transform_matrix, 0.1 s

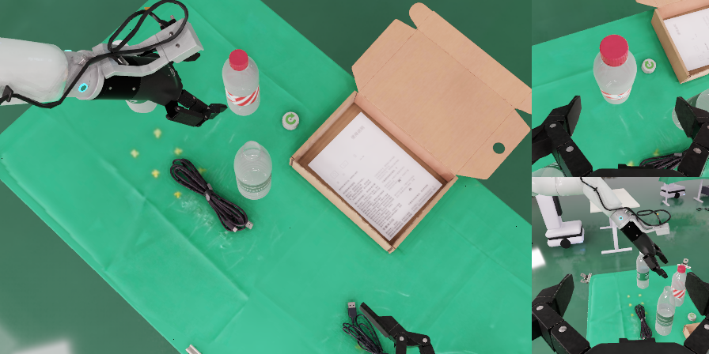R 349 -51 496, 15 97 -17, 99 -16 -5, 107. L 565 309 196, 59 -27 -76, -40 -92 1, 95. Camera 311 -18 1181, 19 16 -97, 64 -77 0
right matrix: 0.078 0.986 0.150 0.349 0.156 -0.161 0.974 -0.051 0.985 -0.053 -0.167 0.496; gripper: 0.107
left matrix: 0.704 -0.398 0.588 0.565 -0.297 -0.917 -0.265 0.309 0.645 0.012 -0.764 0.196; gripper: 0.095

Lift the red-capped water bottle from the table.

left matrix: 0.703 -0.384 0.599 0.573 -0.292 -0.923 -0.250 0.311 0.649 0.001 -0.761 0.192; gripper: 0.094
